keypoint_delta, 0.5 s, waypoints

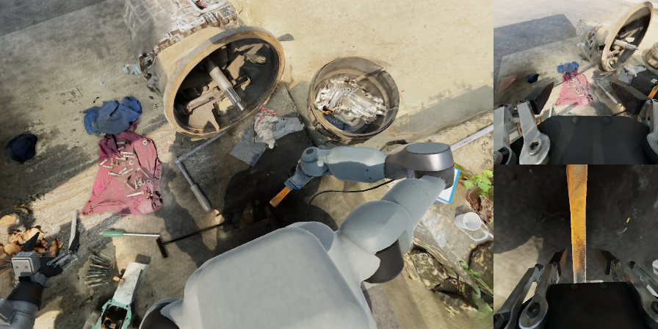R 208 1316 180, -9 99 -9, -70 0 71, 55. L -488 806 -22, -3 58 81, 100 3 1, 101. Camera 1343, 0 98 19, 100 0 0

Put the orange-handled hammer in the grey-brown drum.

R501511498461500538538500459
